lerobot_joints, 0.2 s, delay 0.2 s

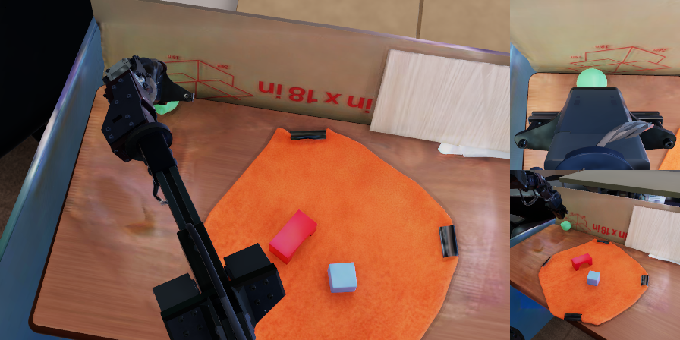R joints 34 36 -24 -19 54 41, 433 242 76, 47 0 -88, 3 -100 2, 0. Camera -12 39 972, 37 7 -92, 18 -98 0
{"j1.pos": 34.3, "j2.pos": 36.0, "j3.pos": -23.6, "j4.pos": -19.1, "j5.pos": 54.3, "j6.pos": 40.6, "grip.pos": 0}

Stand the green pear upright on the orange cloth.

{"j1.pos": 32.7, "j2.pos": 39.7, "j3.pos": -31.1, "j4.pos": -13.0, "j5.pos": 61.0, "j6.pos": 34.3, "grip.pos": 99}
